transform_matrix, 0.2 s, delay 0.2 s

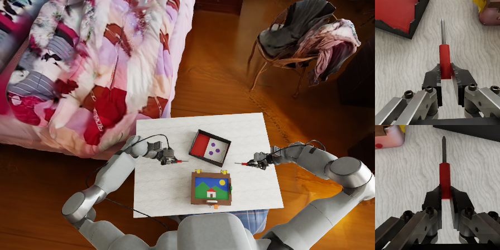R 423 -300 90, 11 55 -82, 98 -19 0, 12. L 468 95 90, -2 -55 -83, -100 4 -1, 12. Camera 49 49 1391, 44 -2 -90, -6 -100 -1
right matrix: 0.157 0.981 0.113 0.423 0.809 -0.193 0.555 -0.300 0.566 0.004 -0.824 0.090; gripper: 0.012
left matrix: -0.038 -0.999 -0.019 0.468 -0.832 0.042 -0.554 0.095 0.554 -0.005 -0.833 0.090; gripper: 0.012

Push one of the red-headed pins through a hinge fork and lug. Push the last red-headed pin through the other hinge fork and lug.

right matrix: 0.095 0.993 0.077 0.392 0.812 -0.122 0.571 -0.285 0.576 0.009 -0.818 0.096; gripper: 0.000
left matrix: -0.070 -0.997 -0.035 0.430 -0.824 0.078 -0.562 0.087 0.563 -0.010 -0.826 0.097; gripper: 0.000
